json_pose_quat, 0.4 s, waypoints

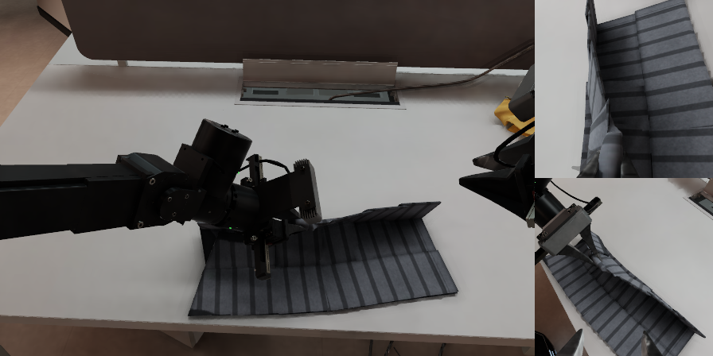R 315 -231 289, 47 70 -54, 82 -57 -2, 36. L 378 -51 113, 33 -71 -62, -93 -13 -34, 12. Camera -33 -36 608, 71 5 -70, 7 -100 0
{"right": {"position": [0.315, -0.231, 0.289], "rotation": [0.230, -0.779, -0.403, -0.422], "gripper": 0.036}, "left": {"position": [0.378, -0.051, 0.113], "rotation": [0.146, 0.631, -0.642, 0.410], "gripper": 0.012}}

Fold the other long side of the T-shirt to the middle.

{"right": {"position": [0.314, -0.231, 0.289], "rotation": [0.231, -0.778, -0.404, -0.422], "gripper": 0.037}, "left": {"position": [0.360, -0.056, 0.061], "rotation": [0.075, 0.591, -0.651, 0.471], "gripper": 0.000}}
